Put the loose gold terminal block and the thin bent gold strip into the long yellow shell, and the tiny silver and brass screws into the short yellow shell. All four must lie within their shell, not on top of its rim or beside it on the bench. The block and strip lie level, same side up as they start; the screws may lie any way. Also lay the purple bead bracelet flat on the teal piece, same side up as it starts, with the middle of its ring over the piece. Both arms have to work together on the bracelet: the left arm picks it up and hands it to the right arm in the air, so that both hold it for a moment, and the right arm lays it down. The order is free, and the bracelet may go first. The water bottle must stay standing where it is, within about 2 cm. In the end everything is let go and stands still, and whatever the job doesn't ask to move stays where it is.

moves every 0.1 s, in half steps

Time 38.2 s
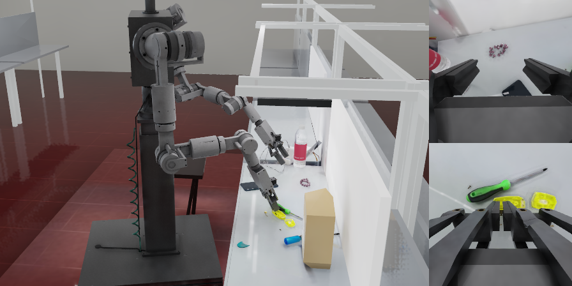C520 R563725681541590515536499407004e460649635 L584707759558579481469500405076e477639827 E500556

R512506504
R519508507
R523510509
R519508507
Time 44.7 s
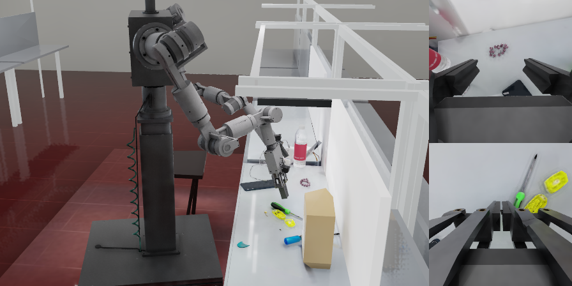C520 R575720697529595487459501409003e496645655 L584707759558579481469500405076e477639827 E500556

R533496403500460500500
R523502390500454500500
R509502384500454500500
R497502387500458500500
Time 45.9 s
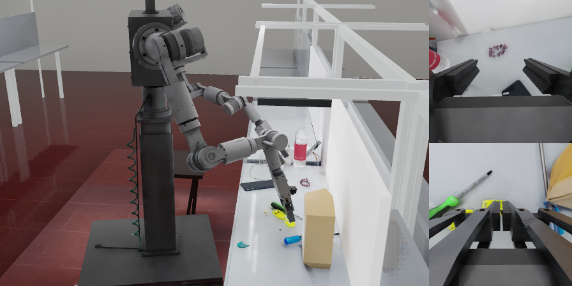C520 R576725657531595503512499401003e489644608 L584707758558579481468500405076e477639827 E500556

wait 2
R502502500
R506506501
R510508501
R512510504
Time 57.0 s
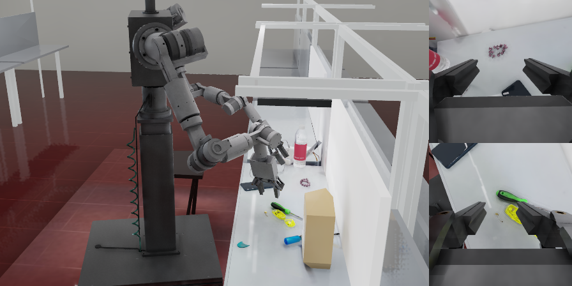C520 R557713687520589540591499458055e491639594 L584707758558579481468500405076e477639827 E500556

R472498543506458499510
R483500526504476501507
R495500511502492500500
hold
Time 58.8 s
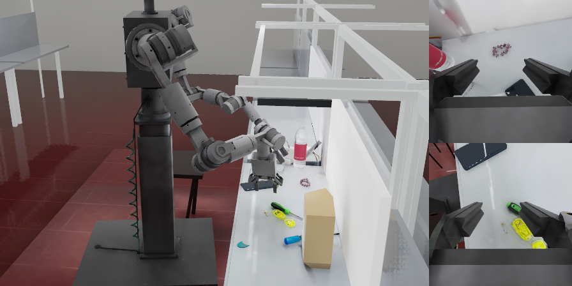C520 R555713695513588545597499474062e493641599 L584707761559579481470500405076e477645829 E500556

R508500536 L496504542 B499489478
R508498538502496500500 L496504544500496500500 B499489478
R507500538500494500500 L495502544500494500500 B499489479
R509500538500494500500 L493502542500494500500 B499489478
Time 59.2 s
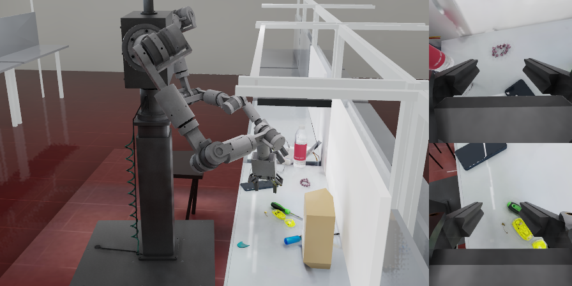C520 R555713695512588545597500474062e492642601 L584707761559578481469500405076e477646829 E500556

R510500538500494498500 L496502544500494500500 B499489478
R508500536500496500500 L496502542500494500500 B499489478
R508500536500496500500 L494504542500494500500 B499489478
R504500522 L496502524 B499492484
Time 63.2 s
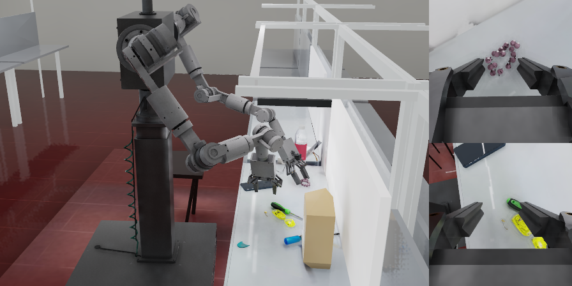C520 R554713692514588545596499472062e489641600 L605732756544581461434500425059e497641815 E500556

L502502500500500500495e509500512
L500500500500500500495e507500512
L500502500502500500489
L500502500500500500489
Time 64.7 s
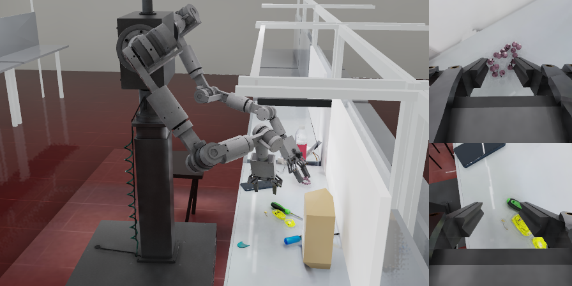C520 R554713692514588545596499472062e489642600 L606728756545581461434500425047e497641817 E500556

R499496512 L494460498
R497490524 L477464489502508500500e493508530
R496486534500502500500 L459470480502516500500e492510540
R494482544 L439480473502522500500
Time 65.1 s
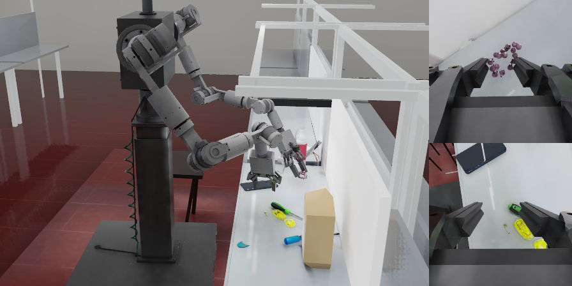C520 R553710697514589544596500471062e490642604 L600720752542581458428501430047e495643821 E500556

R492480548500502500500 L424488470502526500500
R493476552502504500500 L412492462502530500500
R493476554 L406490458502532502500e480510537
R493480552500502500500 L402488459502532502500e486508543
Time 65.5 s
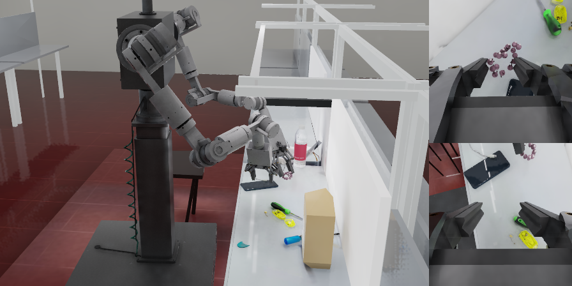C520 R552706707515588545595500469062e491642611 L583717744532581452416502446047e490645826 E500556

R494480548500504500500 L400490459502532500500
R496492546 L408490462502530500500
R498506544 L414490464502530500500
R502516536 L431492471500524500500e503500526
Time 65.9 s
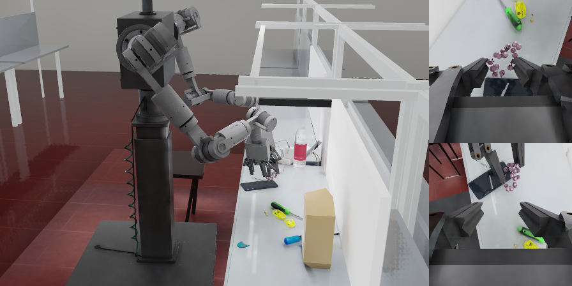C520 R551704716516588545594500467062e493642619 L564714737521582447406503467047e486646830 E500556

R503522526 L443494475500518500500e509498528
R503518516 L465498488502512500500
R502510508 L480498493500508500500
R500506502 L492500496
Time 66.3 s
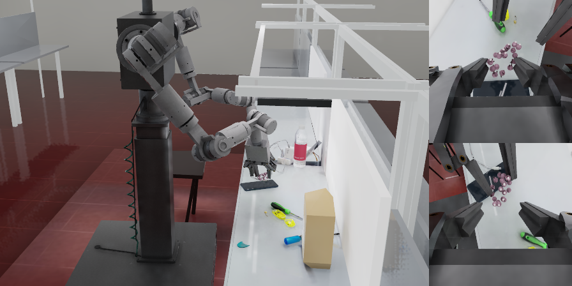C520 R552708720516588545594500467062e493642622 L555713733516582445403503477047e487646833 E500556

hold
hold
hold
R500504504500500498495
R498506504502498496495
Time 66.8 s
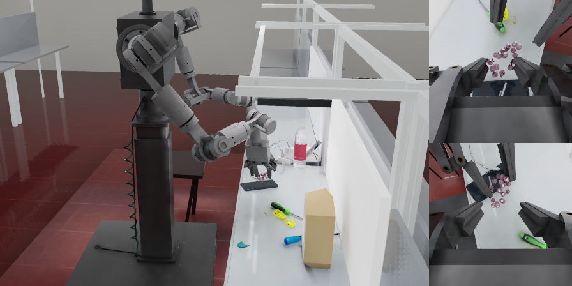C520 R552708721517588545595499468060e492642622 L555713733516582445403503477047e487646833 E500556

R496514508502498496495
R496522510502498496491
R501524514502498498492
R503526514500500500495
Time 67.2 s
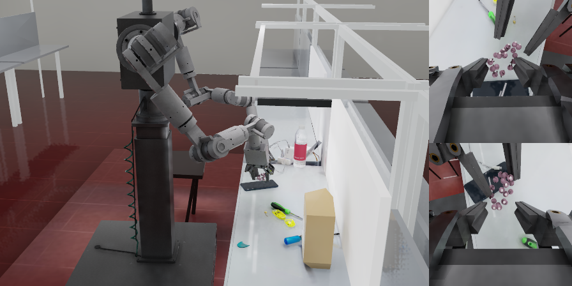C520 R552713723518587546595497469048e491643623 L555713733516582445403503477047e487646833 E500556

R502520510
R502512508
R502506504500500500495
R500502502500500500495
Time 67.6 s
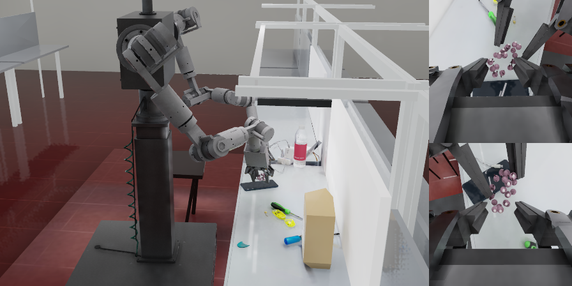C520 R552715724518587546595497469045e490642624 L555713733516582445403503477047e487646833 E500556

R500502500500500500495
R500502500500500500489
R500500500500500500495
R500500500500500500489
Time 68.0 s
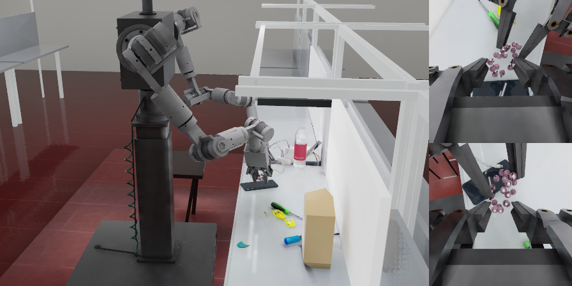C520 R552715724518587546595497469036e490642624 L555713733516582445403503477047e487646833 E500556

R500502500500500500489
R500500500500500500495
R500500500500500500495
R500502500500500500495
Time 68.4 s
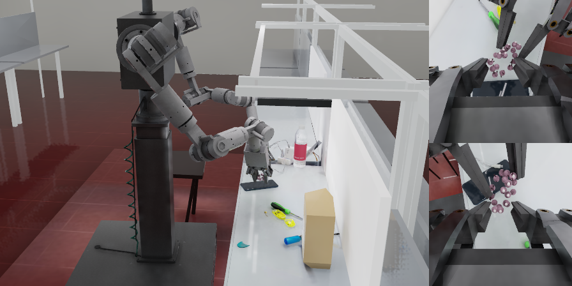C520 R552715724518587546595497469035e490642624 L555713733516582445403503477047e487646833 E500556

R500502500500500500505
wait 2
L500500500500500500520
L500500500500500500520
L500500500500500500516
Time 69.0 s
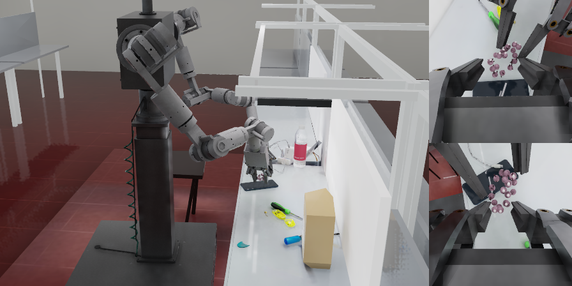C520 R552715724518587546595497469035e490642624 L555713733516582445403503477063e487646833 E500556

L500500500500500500505
hold
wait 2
L500498502
L500496504
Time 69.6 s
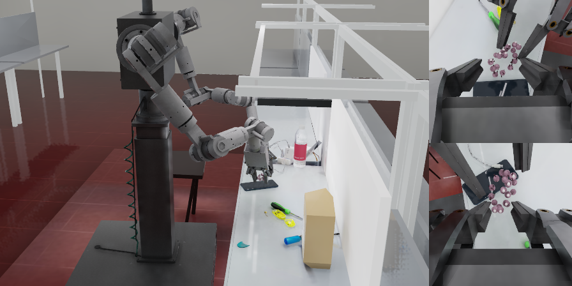C520 R552715724518587546595497469035e490642624 L555713733516582445403503477065e487646834 E500556

L495484512500498500500
L491472522
R498500492 L482466533500490500500e486504539
R497500482 L472466541502484500500e470506541
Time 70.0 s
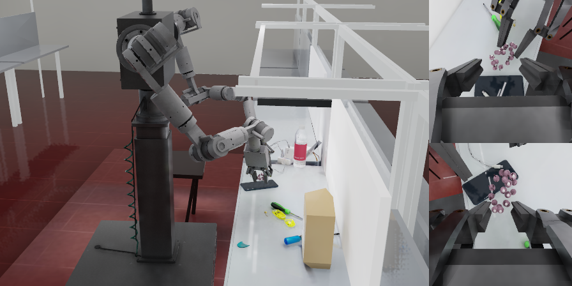C520 R552715724518587546595497469035e490643623 L552706738519582446404503471065e484647838 E500556

R492504464 L466476540502480500500
R485506447 L464488538500476500500
R480508429 L460494534500476500500
R478510419500502502500 L462496532500474500500
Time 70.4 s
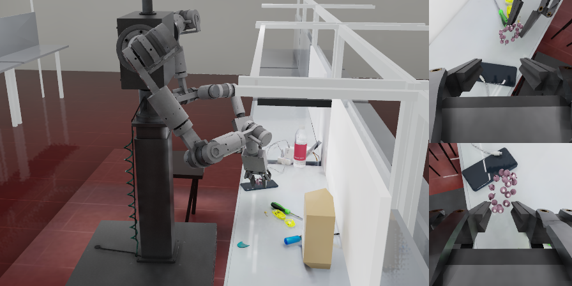C520 R549715714518587546595497469035e487644615 L547703745527582450410503457065e471649842 E500556

R473512405 L467498528500478500500e447502517
R473510393498502502500 L469498524500482500500e465500522
R469512383 L485500517502490500500
R468512379 L494502508
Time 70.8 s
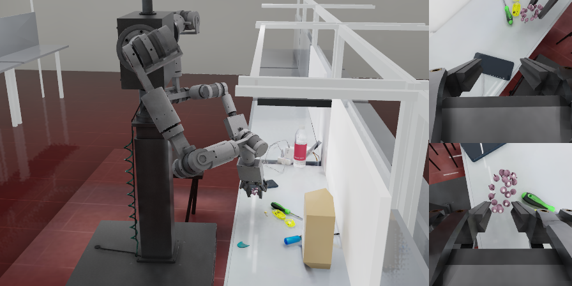C520 R542717689517587545595498468035e477644594 L541702750533582454417503445065e462649844 E500556

R466514373498502502500
R466512369e436480407
R466514369498504502500e434472411 Le517498517
R464514374 Le521498521
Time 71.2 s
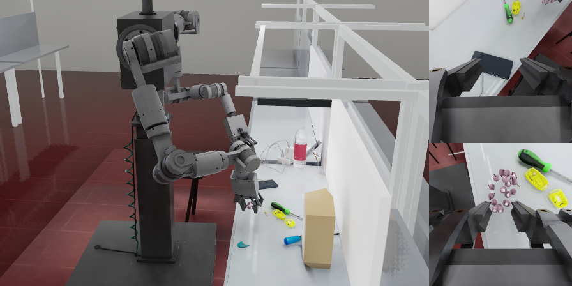C520 R535720663517588545594498467035e464639574 L540703751533583454417503445065e463649846 E500556

R466512375
R466512377498502502500
R471510387
R471510395498504502500
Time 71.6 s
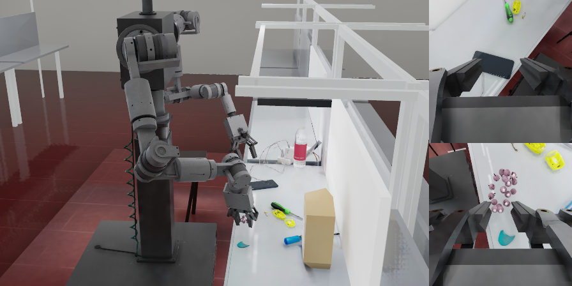C520 R529721639517588544594499466035e454629558 L540703751533583454417503445065e464649846 E500556

R476508407
R478508417 Le515498515
R481508437 Le515498515
R484508449
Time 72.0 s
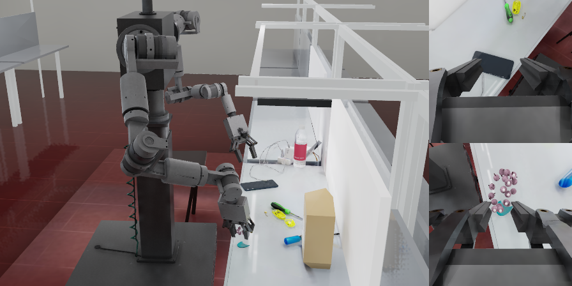C520 R525723623517589543594499466035e448622550 L540703750533583454417503445065e466648848 E500556

R492508468
R495508486
R498506496
hold
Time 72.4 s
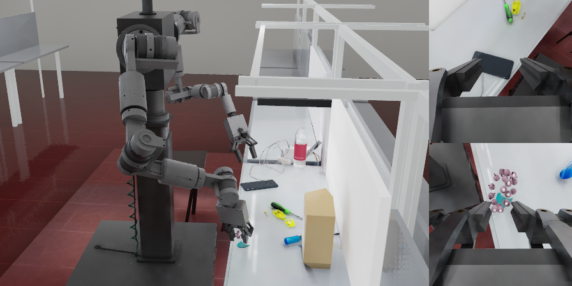C520 R524724619517589543594499465035e446620549 L540703750533583454417503445065e466648848 E500556

hold
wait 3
R500504498498500500500
R502508494
R502516494
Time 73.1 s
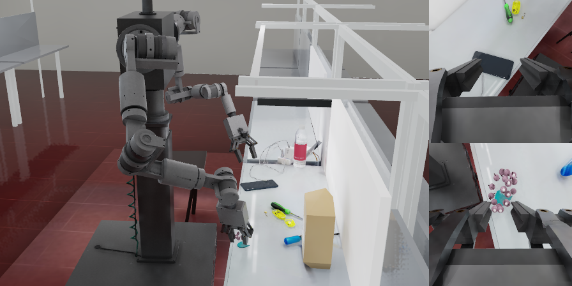C520 R524725618517589542594499465035e446620549 L540703750533583454417503445065e466648848 E500556

R500522496498500500500
R500522498
R500522500
R500518500
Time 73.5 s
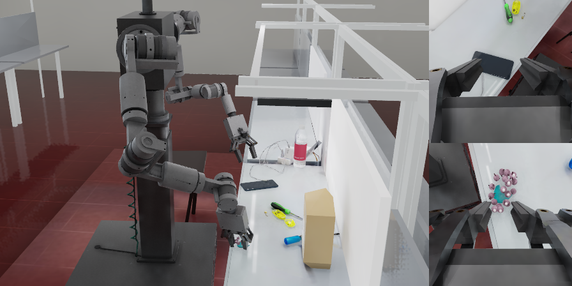C520 R524730618517590541594498465035e446622550 L540703750533583454417503445065e466648848 E500556

R500512500
R500506500500500500518
R500502502500500500518
R500502500500500500514
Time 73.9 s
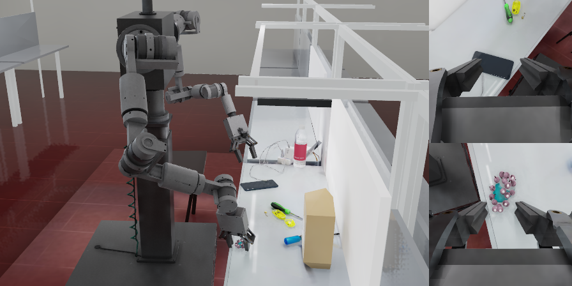C520 R524731618517590541594498465050e446623551 L540703750533583454417503445065e466648848 E500556

hold
hold
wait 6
R498490496
R496480490
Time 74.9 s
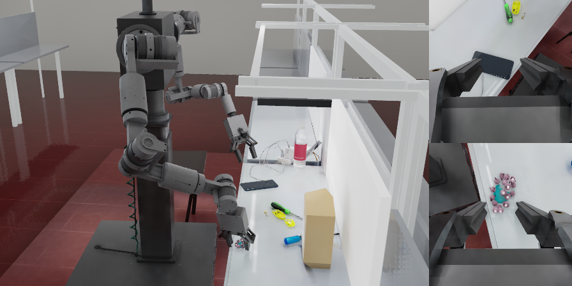C520 R524730618517589542594498465051e446623551 L540703750533583454417503445065e466648848 E500556

R489462481
R481446471
R474442465
R470446465
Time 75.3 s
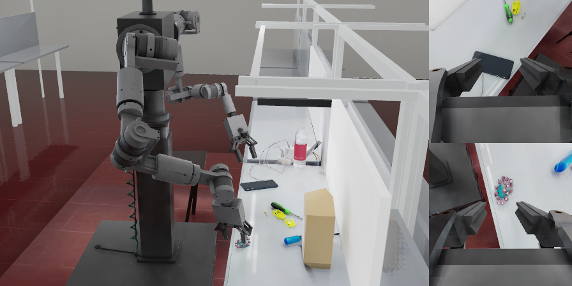C520 R520718612517589542594498465051e442613543 L540703750533583454417503445065e466648848 E500556

R469456469
R471466475
R479478481
R485484487
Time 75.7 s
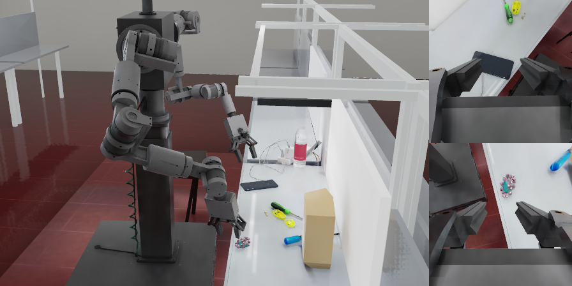C520 R514712607517589542594499465051e439604538 L540703750533583454417503445065e466648848 E500556

R492492492
hold
hold
hold
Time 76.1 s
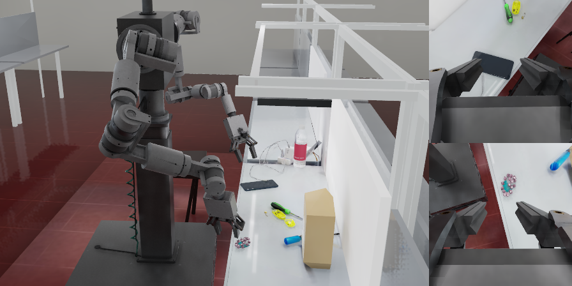C520 R514711607517589541594499465051e438603537 L540703750533583454417503445065e466648848 E500556

hold
hold
hold
hold
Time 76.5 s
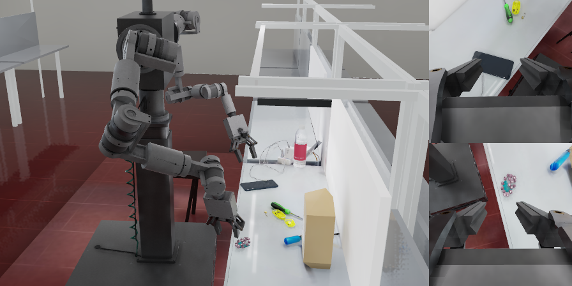C520 R514711607517589541594499465051e438603537 L540703750533583454417503445065e466648848 E500556

hold
hold
hold
hold
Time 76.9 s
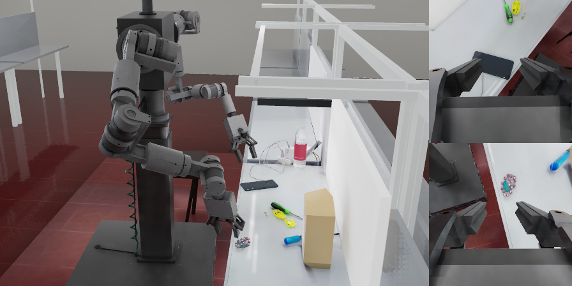C520 R514711607517589541594499465051e438603537 L540703750533583454417503445065e466648848 E500556

hold
hold
hold
hold
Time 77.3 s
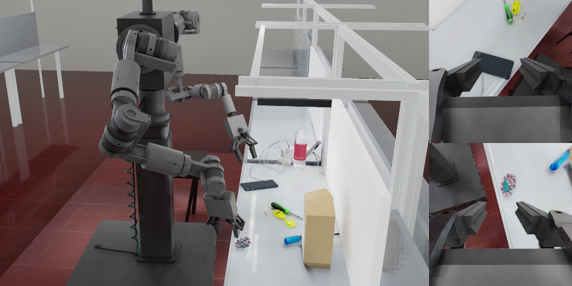C520 R514711607517589541594499465051e438603537 L540703750533583454417503445065e466648848 E500556

done
